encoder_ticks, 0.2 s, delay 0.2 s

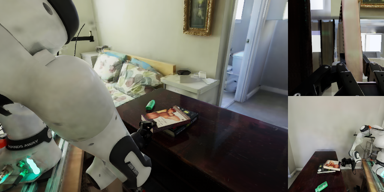R joints -69 57 32 -143 99 117 -108, 449 68 63, 76 65 -3, 2 1 100, 30. Camera 280 -536 520, 19 88 -43, 97 -24 -6
1268,2702,2416,415,3170,3377,814,30

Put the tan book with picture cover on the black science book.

1275,2711,2410,426,3169,3356,813,0
